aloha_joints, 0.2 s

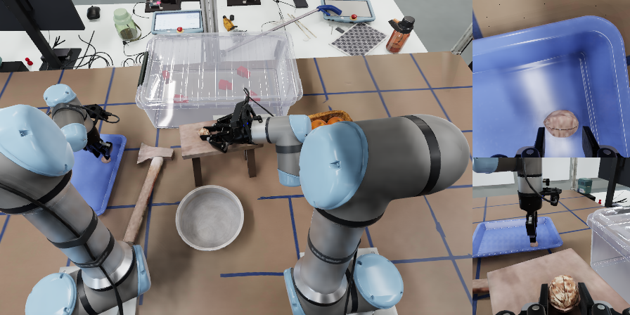R joints 95 -74 134 -193 -31 -43, 455 26 209, 28 89 -36, 95 -30 0, 32. L joints -69 -106 -119 -46 91 38, 506 427 39, 0 0 -100, -30 -95 0, 38. Camera -82 -43 935, 52 -3 -85, -6 -100 -1
[-1.209, -1.854, -2.073, -0.800, 1.583, 0.662, 0.43, 1.650, -1.298, 2.334, -3.361, -0.545, -0.753, 0.36]

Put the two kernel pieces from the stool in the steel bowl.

[-1.287, -1.724, -2.015, -0.989, 1.582, 0.583, 0.38, 1.650, -1.298, 2.334, -3.361, -0.545, -0.753, 0.00]
